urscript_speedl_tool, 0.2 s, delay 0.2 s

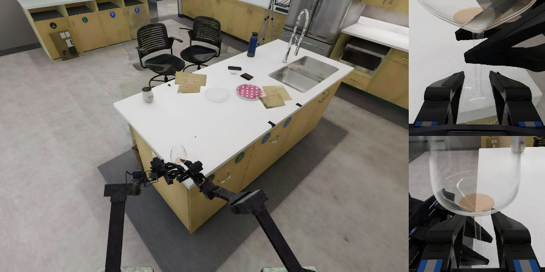R -106 912 687, -67 7 74, 74 -1 67, 32. L -98 968 686, 86 22 46, 46 2 -89, 33. Camera 1013, 3 71 70, 100 -4 0

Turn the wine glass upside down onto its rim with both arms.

speedl(in_tool([-0.002, -0.003, 0.001, 0.00, 0.00, 0.00]), a=5) # right
rq_move(122) # right
speedl(in_tool([-0.003, 0.002, 0.002, 0.00, 0.00, 0.00]), a=5) # left
rq_move(120) # left
